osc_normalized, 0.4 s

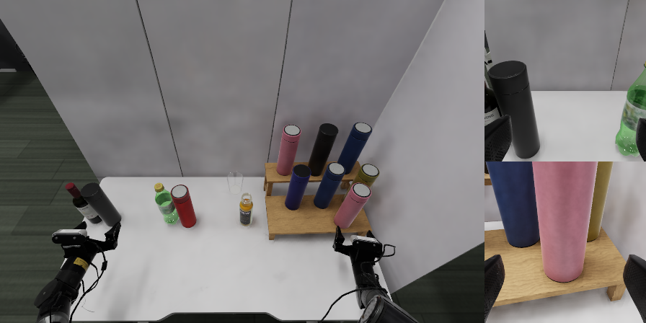R 336 -444 169, 96 -13 -24, -14 -99 0, 94. L 306 371 256, 95 2 -30, 2 -100 -1, 97. Camera -48 -63 962, 66 0 -75, 1 -100 1

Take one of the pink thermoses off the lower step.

[0.321, -0.058, 0.023, 0.000, 0.000, 0.000, -0.93, 0.000, 0.000, 0.000, 0.000, 0.000, 0.000, -1.00]
